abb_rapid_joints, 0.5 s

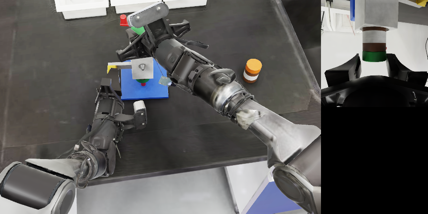R joints 32 130 -113 -41 14 44, 585 17 231, 87 34 -35, -37 93 -2, 40. L joints -27 133 -67 -15 -63 97, 541 90 126, 97 -23 1, -1 -1 100, 20. Camera 13 50 819, 52 -7 -85, -14 -99 0
T_ROB_R: MoveAbsJ [31.8,129.7,-113.2,-40.6,14.4,43.6], vmax, fine, tool0;
T_ROB_R: g_MoveTo 39.9;
T_ROB_L: MoveAbsJ [-27.2,132.6,-66.8,-15.1,-62.9,97.3], vmax, fine, tool0;
T_ROB_L: g_MoveTo 19.7;

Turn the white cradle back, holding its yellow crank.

T_ROB_R: MoveAbsJ [31.9,131.3,-112.5,-40.3,14.9,44.5], vmax, fine, tool0;
T_ROB_R: g_MoveTo 37.7;
T_ROB_L: g_MoveTo 17.0;
